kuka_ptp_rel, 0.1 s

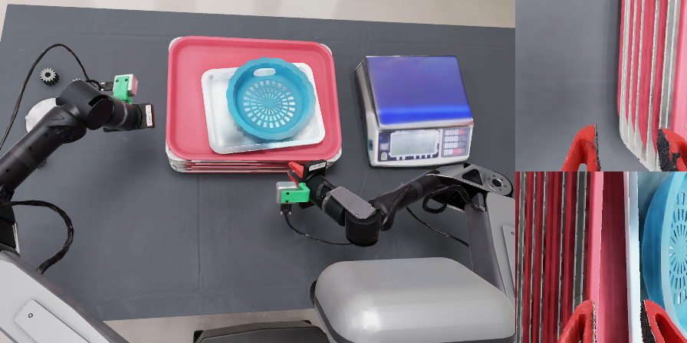R joints 22 158 -43 -69 -91 9, 413 0 196, 67 37 -64, 69 2 73, 18. L joints -37 128 -89 1 64 -38, 539 343 182, 27 -25 -93, -2 -97 25, 25. Camera 183 206 1010, 27 -14 -95, -7 -99 13

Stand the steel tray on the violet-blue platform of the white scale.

R: PTP_REL {A1 -0.26, A2 0.12, A3 -0.22, A4 -0.76, A5 -0.08, A6 -0.28}
R: GRIP(17.1)
L: PTP_REL {A1 0.06, A2 0.22, A3 -0.57, A4 -0.07, A5 -0.32, A6 0.40}
L: GRIP(24.8)
